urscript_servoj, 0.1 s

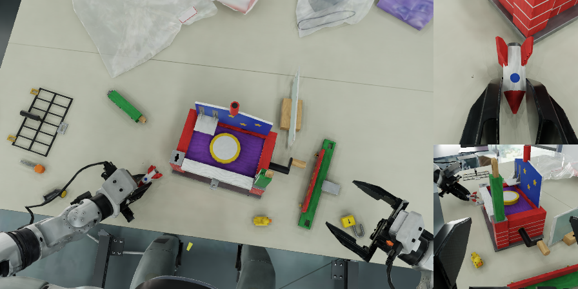R joints -57 -105 98 3 108 -47 77, 233 -220 193, 44 89 -13, 90 -44 -1, 82. L joints -16 95 -58 -28 -60 -12 5, 232 158 29, 62 -51 -59, -64 -76 -2, 16. Camera 141 -16 837, 24 4 -97, 17 -98 0
servoj([-0.9946, -1.8382, 1.7089, 0.0562, 1.8889, -0.8122, 1.3495]) # right
rq_move(3) # right
servoj([-0.2737, 1.6530, -1.0140, -0.4888, -1.0484, -0.2046, 0.0808]) # left
rq_move(204) # left

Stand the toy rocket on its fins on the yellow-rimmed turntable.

rq_move(0) # right
servoj([-0.2820, 1.7054, -0.9990, -0.5482, -1.1094, -0.2033, 0.0804]) # left
rq_move(255) # left
